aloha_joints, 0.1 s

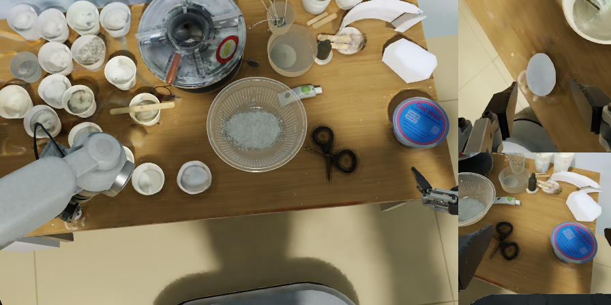R joints -116 76 74 133 19 -29 -41, 296 -342 270, 77 20 -60, 27 -96 2, 100. L joints 1 -39 75 -97 -150 -24 -77, 323 346 47, -12 36 -92, 81 -50 -30, 50. Camera 149 41 1237, 20 -3 -98, -13 -99 0
[0.021, -0.676, 1.303, -1.688, -2.615, -0.427, -1.346, 0.49, -2.020, 1.333, 1.298, 2.326, 0.329, -0.514, -0.719, 1.00]

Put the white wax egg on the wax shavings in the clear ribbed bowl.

[0.022, -0.682, 1.330, -1.663, -2.623, -0.425, -1.317, 0.48, -2.020, 1.333, 1.298, 2.326, 0.329, -0.514, -0.719, 1.00]
